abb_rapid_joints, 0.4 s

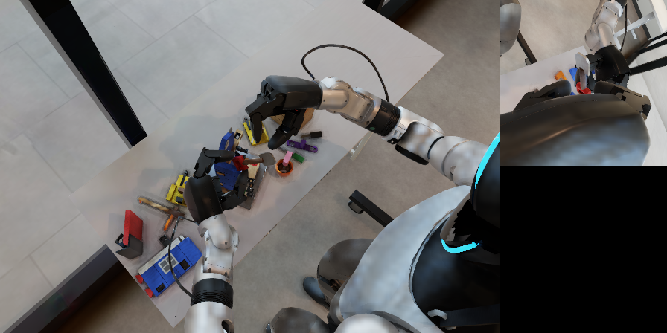R joints -33 -35 17 5 -4 -24 20, 302 -24 227, -19 82 -54, 47 56 68, 28, tips -20 70 129, -21 103 123, -51 43 53. L joints -53 51 -83 7 -50 -26 35, 320 27 178, -2 -99 -13, 92 -6 39, 28, tips 20 63 126, 16 94 125, 47 33 51. Camera 134 191 719, 28 -30 -91, -73 -68 0
T_ROB_R: MoveAbsJ [-32.9,-34.7,17.4,4.9,-3.6,-24.3,19.7], vmax, fine, tool0;
T_ROB_R: g_MoveTo 28.0;
T_ROB_R: Set_thumb [-20.4,69.5,129.0];
T_ROB_R: Set_index [-21.3,103.0,123.3];
T_ROB_R: Set_middle [-50.6,42.7,53.3];
T_ROB_L: MoveAbsJ [-52.6,51.5,-82.7,7.2,-50.1,-25.9,34.8], vmax, fine, tool0;
T_ROB_L: g_MoveTo 28.3;
T_ROB_L: Set_thumb [19.8,63.4,126.2];
T_ROB_L: Set_index [15.9,93.9,124.7];
T_ROB_L: Set_middle [47.2,33.2,50.8];

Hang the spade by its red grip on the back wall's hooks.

T_ROB_R: MoveAbsJ [-32.9,-34.7,17.3,4.9,-3.6,-24.4,19.7], vmax, fine, tool0;
T_ROB_R: g_MoveTo 26.4;
T_ROB_R: Set_thumb [-20.4,70.1,128.9];
T_ROB_R: Set_index [-21.1,102.5,123.2];
T_ROB_L: MoveAbsJ [-52.1,50.3,-81.4,6.5,-50.3,-26.1,36.1], vmax, fine, tool0;
T_ROB_L: g_MoveTo 3.6;
T_ROB_L: Set_index [16.0,94.2,124.7];
